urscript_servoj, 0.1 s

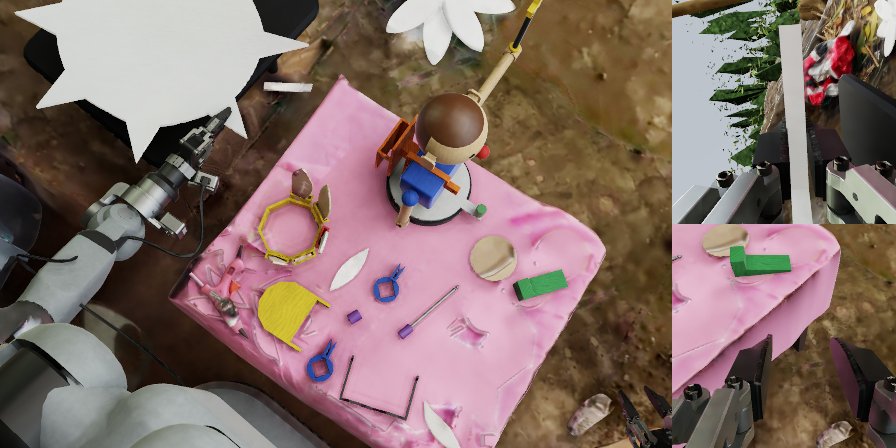R joints 20 14 -97 83 66 11 -31, 474 -343 152, 47 56 -68, 76 -64 0, 41. L joints 80 -59 -30 -61 66 -11 -42, 441 494 75, 100 5 -5, -5 10 -99, 10. Camera 158 -1 1275, 20 16 -97, 64 -77 0
servoj([0.3557, 0.2408, -1.6965, 1.4540, 1.1598, 0.1945, -0.5333]) # right
rq_move(151) # right
servoj([1.3926, -1.0221, -0.5306, -1.0562, 1.1580, -0.1887, -0.7320]) # left
rq_move(230) # left

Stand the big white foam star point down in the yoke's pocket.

rq_move(152) # right
servoj([1.5314, -0.9654, -0.5519, -1.3281, 1.2184, -0.0595, -0.5780]) # left
rq_move(255) # left
